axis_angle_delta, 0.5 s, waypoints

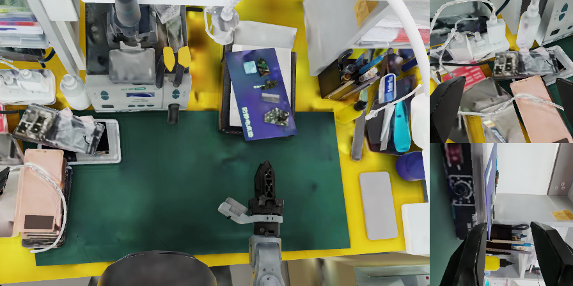R 245 -196 86, 100 -1 -6, 6 -1 100, 36. L 226 288 184, 78 -27 -56, -33 -94 -1, 82. Camera 145 18 846, 19 -15 -97, 1 -99 15

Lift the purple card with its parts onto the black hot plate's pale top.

done
